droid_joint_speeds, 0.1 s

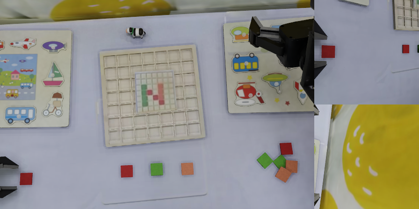R joints -1 -14 -6 -141 -32 82 -13, 460 -228 216, 80 10 -59, 14 -99 1, 107. L joints 33 26 22 -116 -28 -9 -90, 204 305 47, 0 -49 -87, -100 2 -1, 35. Camera 158 5 837, 23 -1 -97, -4 -100 0

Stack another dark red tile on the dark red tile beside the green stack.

[0.00, 0.00, 0.00, 0.00, 0.00, 0.00, 0.00, 0.00, 0.00, -0.08, -0.10, -0.05, -0.13, 0.05, 0.03, 0.67]
